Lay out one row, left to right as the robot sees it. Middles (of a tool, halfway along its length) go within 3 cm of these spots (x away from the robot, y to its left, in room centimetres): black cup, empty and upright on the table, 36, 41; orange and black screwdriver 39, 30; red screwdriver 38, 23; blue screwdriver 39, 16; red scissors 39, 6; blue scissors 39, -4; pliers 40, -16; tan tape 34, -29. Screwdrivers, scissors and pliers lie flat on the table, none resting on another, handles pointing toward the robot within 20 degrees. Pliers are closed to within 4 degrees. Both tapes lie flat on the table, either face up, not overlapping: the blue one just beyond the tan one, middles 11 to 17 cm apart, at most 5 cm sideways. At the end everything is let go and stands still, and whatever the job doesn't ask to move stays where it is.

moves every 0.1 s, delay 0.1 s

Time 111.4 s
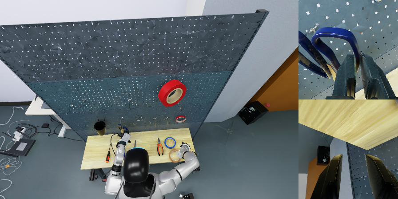C550 R570772355534581547431488571030e557701303 L449740370514517598586547480008e438743283

L502504471504503515494
L502511474504504521494
L504512479506505523494
L504515481505506524494
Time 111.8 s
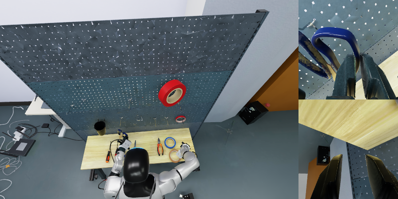C550 R570772355534581547431488571030e557701303 L449743359514519597576561478007e434742271

L504518482504506524494
L503519482504506524494
L504519483504506524494
L504519483503507524494
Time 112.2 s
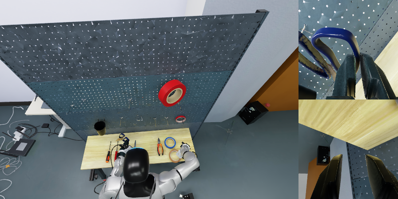C550 R570772355534581547431488571030e557701303 L450749353516520597555580475007e430740266

L504519483502507524494
L504520483501507524494
L505520484501507524494
L505520485501507524494
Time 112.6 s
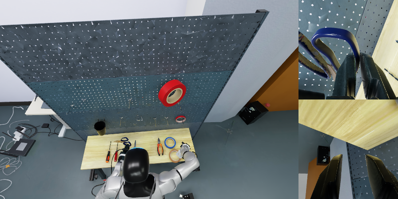C550 R570772355534581547431488571030e557701303 L452755347518524595528591471007e426737263

L504520486500508525494
L505520486500508524494
L505520486499509524494
L506519488498509524494
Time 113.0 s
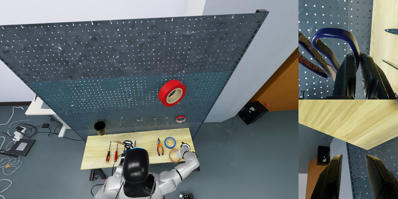C550 R570772355534581547431488571030e557701303 L454761343520530593500595469007e425736263

L506519489497510524494
L507518490497510523494
L508518490496511523494
L508517491496511522494
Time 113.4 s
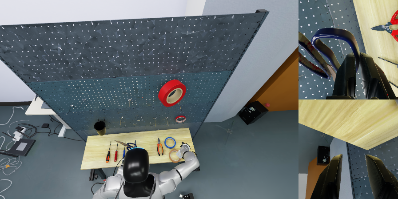C550 R570772355534581547431488571030e557701303 L458767341522540589471590467007e424736264

L508517492495512522494
L509517492494513521494
L509517493494513521494
L509517493493513520494
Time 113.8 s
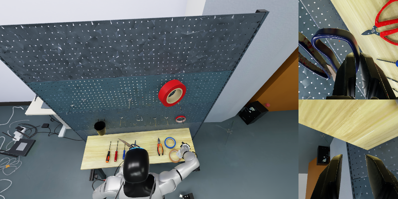C550 R570772355534581547431488571030e557701303 L462772339523551583446578467007e423736269

L509517494493514520494
L510517494492515520494
L510517495491515519494
L509516495491515518494
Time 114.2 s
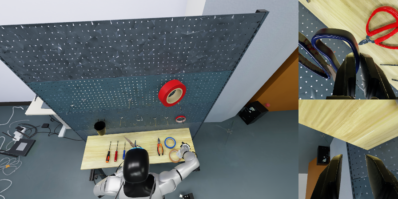C550 R570772355534581547431488571030e557701303 L467776339524563574425560472007e423736275

L509516495490516517494
L510517495489516516494
L511518495488516516494
L510517496488516515494
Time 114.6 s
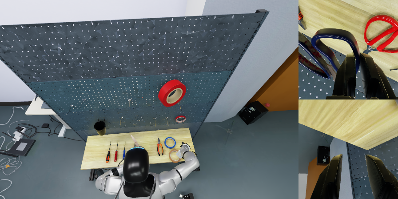C550 R570772355534581547431488571030e557701303 L472780339523575562411542484007e424735284

L509517496488517514494
L509516497488517513494
L510515497487517512494
L510516496486518511494
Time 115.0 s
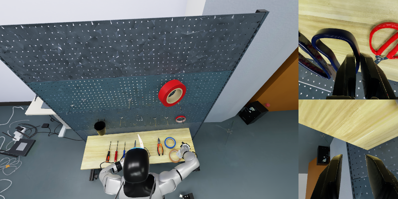C550 R570772355534581547431488571030e557701303 L477784340522585548403525500007e428734294

L509515498486518510494
L506517498488514509494
L503516498491510506494
L501514498493506504494
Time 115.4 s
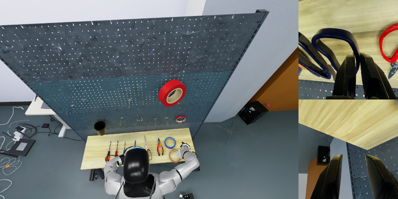C550 R570772355534581547431488571030e557701303 L482789340520593531403515517007e435732303

L499511500496503502494
L498510501
L499509502
L498509503
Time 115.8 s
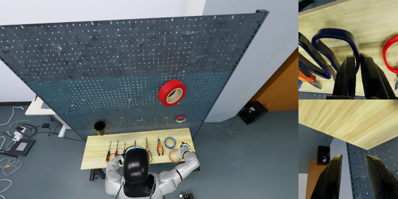C550 R570772355534581547431488571030e557701303 L482793339519595525403514521007e438731305

L498507503
L499504503
L499501502
L499501502
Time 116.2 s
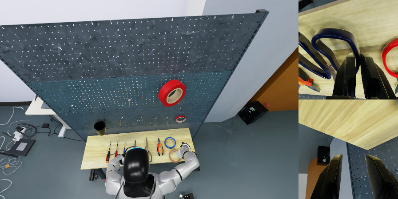C550 R570772355534581547431488571030e557701303 L482795339519595525403514521007e439732305

hold
L499500502
hold
hold
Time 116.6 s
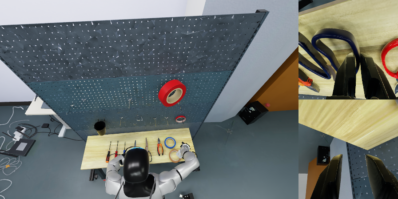C550 R570772355534581547431488571030e557701303 L482796339519595526403514521007e439732305

hold
hold
hold
hold
L500500500500500501514
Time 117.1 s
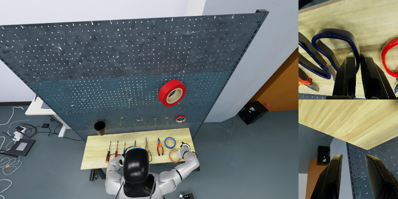C550 R570772355534581547431488571030e557701303 L482795339519595526403514520007e439732305

L500500500500500501512
L499500500500500501508
hold
hold
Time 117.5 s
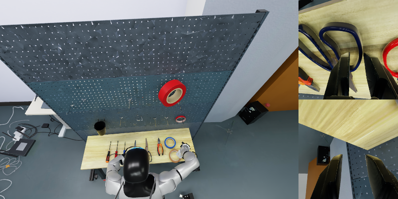C550 R570772355534581547431488571030e557701303 L482795339519595526403514520018e439732305

hold
L498490497
L496481495
L496469491500499498512
L498463487499499497513
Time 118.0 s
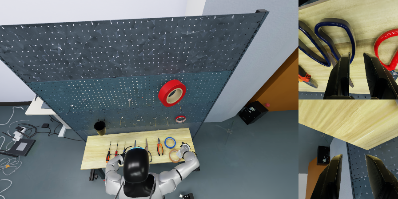C550 R570772355534581547431488571030e557701303 L480791339517595527403511520021e436731304

L491463491499492494507
L489465494499485491500
L486466498500480489500
L485466501501479488500
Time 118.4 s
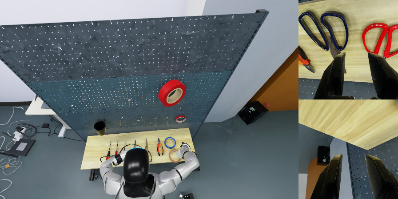C550 R570772355534581547431488571030e557701303 L475781337517594528402514512030e428729301

L484467501501479488500
L483468502501478488500
L483468502501478488500
L482468503501478488500
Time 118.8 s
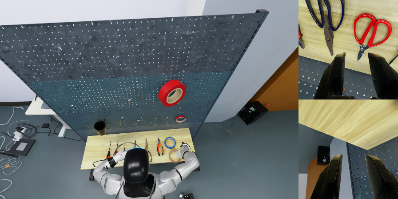C550 R570772355534581547431488571030e557701303 L466769337520591535405527484030e419726294

L481468504501479487500
L480470503500479488500
L480470504500479487500
L480470503500478487500
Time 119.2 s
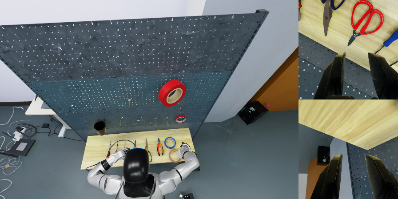C550 R570772355534581547431488571030e557701303 L458760338522589541417539461030e413723288

L479471503500478487500
L479470505501479487500
L478472505501479488500
L478472505501479487500
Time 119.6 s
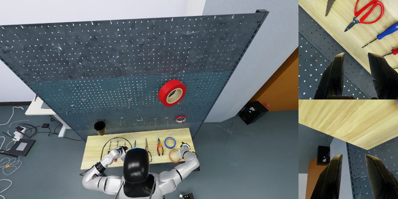C550 R570772355534581547431488571030e557701303 L449750339522586546435549441030e409719282

L478472505501479487500
L477473506501479487500
L477474506501479487500
L476475506500478488500
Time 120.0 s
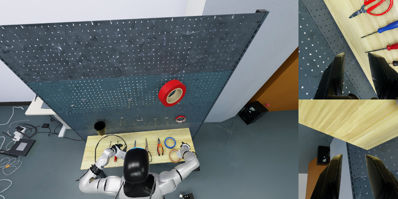C550 R570772355534581547431488571030e557701303 L441742341523582553460557428030e408716277

L476477506500479488500
L476478505500479487500
L475480505500479487500e497493495
L474481506499478487500e496491496
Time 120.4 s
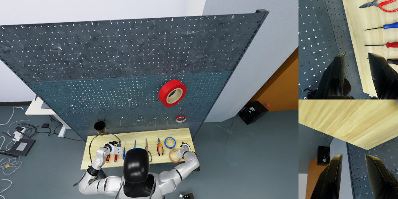C550 R570772355534581547431488571030e557701303 L433734342521578558487561422030e407716276

L474482507500478487500
L475482508501478486500
L475484507501479487500
L475485508500479486500
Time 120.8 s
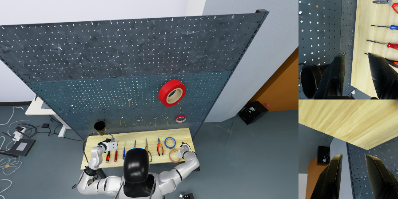C550 R570772355534581547431488571030e557701303 L425728344518575564516562423030e407715276

L474487508500479486500e497492502
L474488508500478486500e497491502
L474489509501478487500
L474489510502478486500
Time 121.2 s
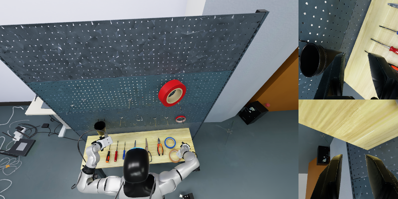C550 R570772355534581547431488571030e557701303 L417724346515572568543557430030e406713277

L473491511503479487500
L474493511503479487500
L474495511503479486500
L474497511502479486500
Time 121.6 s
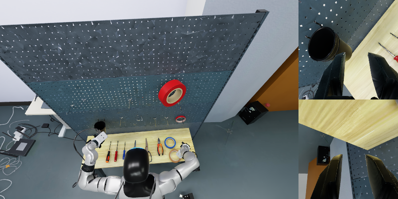C550 R570772355534581547431488571030e557701303 L410721350509566574567551446030e407713281

L474499512502480486500
L474499512503480487500
L474501512504480487500
L474502513505480487500
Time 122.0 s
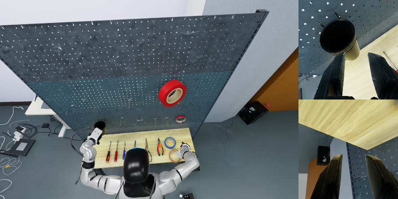C550 R570772355534581547431488571030e557701303 L404720353504562578583541463030e408714285

L474503513505481486500
L474503512504482488500
L479503508503487492500
L482501506503489494500
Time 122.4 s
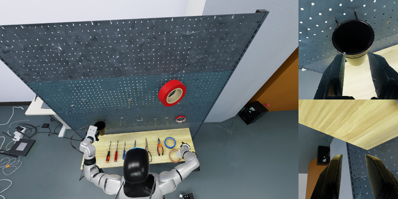C550 R570772355534581547431488571030e557701303 L397721359498556583596526485030e411717290

L484501505503490495500
L486499505503491496500
L486500504503492496500
L488500503502493497500
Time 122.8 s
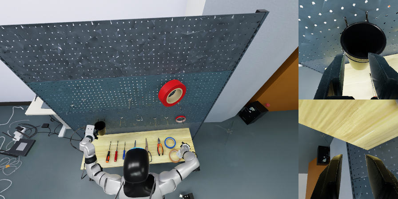C550 R570772355534581547431488571030e557701303 L394722361494554584598518496030e413718293

L489500503502494497500
L489499504502494498500
L490500504502495498500
L493499502501496499500
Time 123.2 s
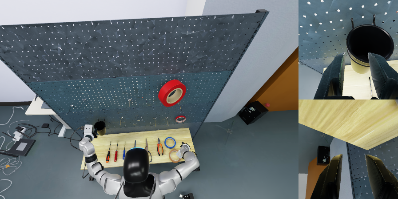C550 R570772355534581547431488571030e557701303 L391723363492552585599513502030e414719295

L495499500
L496499499
L496499499
L497499499
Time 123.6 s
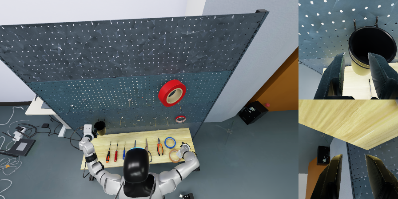C550 R570772355534581547431488571030e557701303 L391723363491551585599511504030e414719296

L497499499
L497499499
L499499499
hold
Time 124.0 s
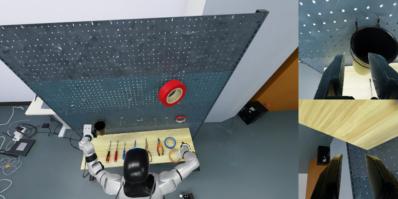C550 R570772355534581547431488571030e557701303 L390723363490551585599512505030e414719296

hold
hold
hold
L496506510501500501500
L494511518
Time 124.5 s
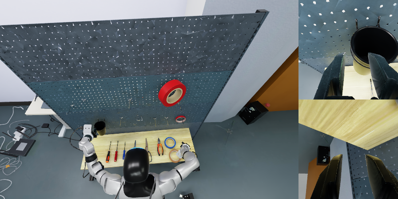C550 R570772355534581547431488571030e557701303 L390722363489551585599513505030e414719296

L494510517
L496510516
L498509515
L499508516501501500500
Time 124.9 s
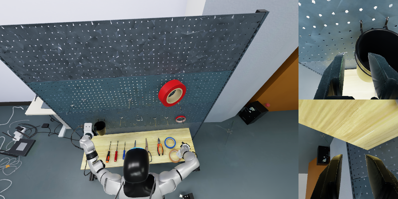C550 R570772355534581547431488571030e557701303 L387726368488550586599513506030e416718298

L500507513
L501506511
L501505510
L501505510
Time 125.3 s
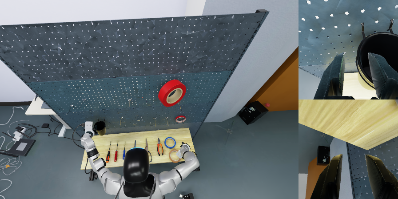C550 R570772355534581547431488571030e557701303 L387728372488550586599514505030e417717301

L501505509
L502505509
L502504507
L503502504500501500470
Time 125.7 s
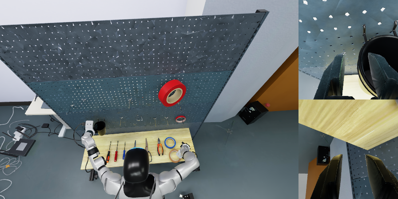C550 R570772355534581547431488571030e557701303 L386729375488550586599514505030e418716303

L503501503500501500470
L502502501500500499484
L501503501500500499491
L501502501500500499491
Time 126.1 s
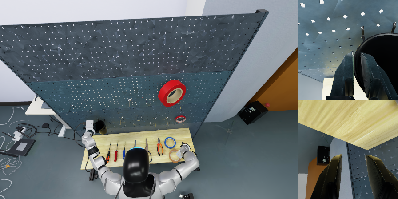C550 R570772355534581547431488571030e557701303 L387729376489549586599514504010e418716303

L501503501500500499491
L501503501
L501502501
L501502501
L501502501
L501502501
L501502501
L501502501
L501502501
L501502501
L501502501
L501502501
L501502501
L501502501
L502491500502500499491
L504479498504500499491
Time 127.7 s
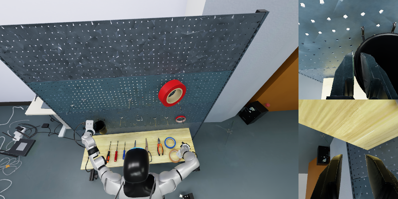C550 R570772355534581547431488571030e557701303 L387729376489549586599513504010e418716303

L505465496506501498491
L506453495508502498492
L506448493509502497492
L507448491510503497492
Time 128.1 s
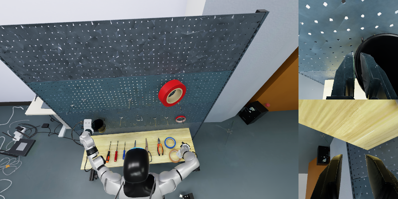C550 R570772355534581547431488571030e557701303 L387719374489546588599512506009e416714303

L505450486510503497492
L505453482509503496492
L500468473507503497492
L497483466504503498492
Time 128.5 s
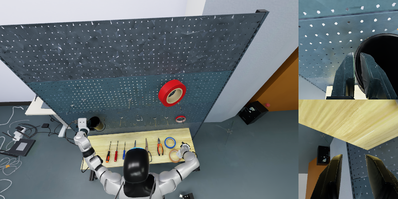C550 R570772355534581547431488571030e557701303 L387704369490537592599509507009e414710301

L494492462502503499492
L498490475503503499492
L496495475503502498492
L493503471502500498492
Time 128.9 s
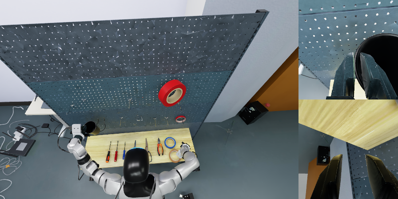C550 R570772355534581547431488571030e557701303 L384702358491537593599508507009e410710294

L489507464
L494499476503500499492
L495510487502497498492
L494523493500494498492
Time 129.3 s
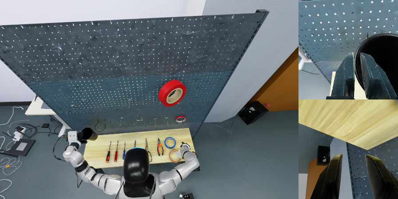C550 R570772355534581547431488571030e557701303 L381706348490537592600506508009e409715287

L490535492497492498493
L491522493498493500493
L491522495499493501493
L490528495499493500493
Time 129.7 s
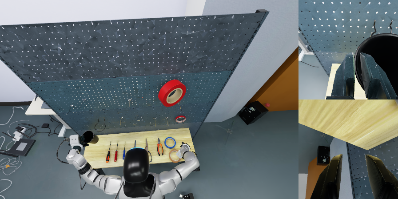C550 R570772355534581547431488571030e557701303 L379717346484540590599502516009e412722285

L489536494498492499493
L491523495499494501493
L491524495498493501492
L490529495498492500493
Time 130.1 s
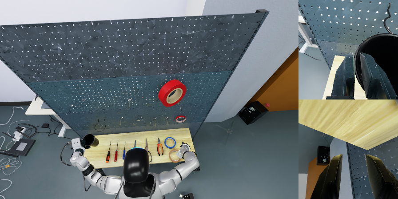C550 R570772355534581547431488571030e557701303 L376728344477543587597501525009e416728284

L489536494497491499493
L491526495498494500493
L490526495498494501493
L490530495498493500493
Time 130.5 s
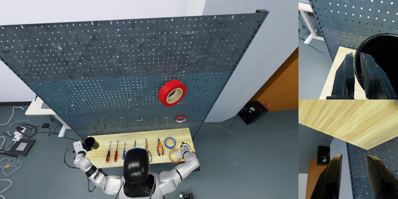C550 R570772355534581547431488571030e557701303 L374740342470547583594500534009e420733283

L490539495498491499493
L491526496499493500493
L491524496499494501493
L492523497499494501493
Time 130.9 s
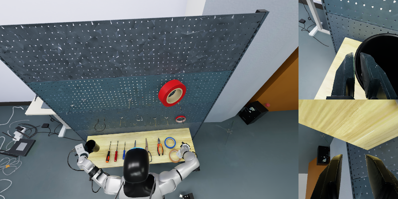C550 R570772355534581547431488571030e557701303 L371752340463550578590499544009e425736283

L493524498499495500493
L494519499499496500493e502502498
L495515499500497501493
L499509501
